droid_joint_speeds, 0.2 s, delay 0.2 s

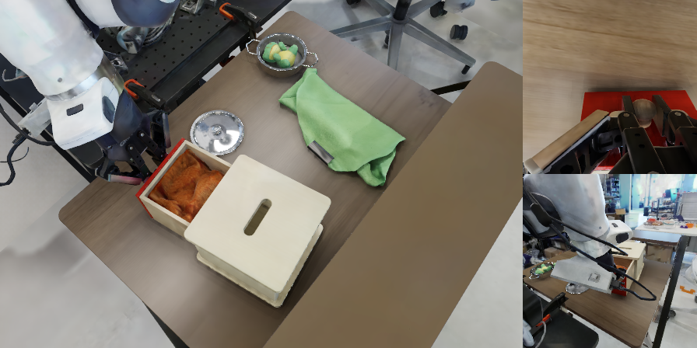R joints -58 29 33 -141 35 184 -77, 471 -214 50, 34 7 -94, -20 98 0, 24. Camera 785 -318 629, -30 33 -89, 73 68 0

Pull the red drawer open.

[-0.01, 0.00, 0.01, 0.00, 0.00, 0.00, 0.00, 1.00]
